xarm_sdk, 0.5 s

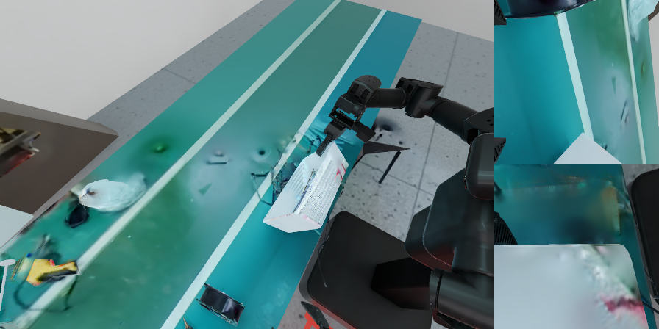R 420 -163 158, 7 16 -98, 22 96 17, 8. L 271 442 146, 77 -32 -56, -37 -93 1, 108. Camera 393 469 947, 29 -43 -86, -83 -55 0
right.set_servo_cartesian([420.0, -162.8, 157.6, 170.1, 1.8, 166.5])
right.set_gripper_position(60)
left.set_servo_cartesian([270.5, 442.1, 146.3, 178.5, -56.1, -20.8])
left.set_gripper_position(850)

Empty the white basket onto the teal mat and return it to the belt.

right.set_servo_cartesian([408.5, -162.1, 140.1, 174.3, -15.0, 166.2])
right.set_gripper_position(2)
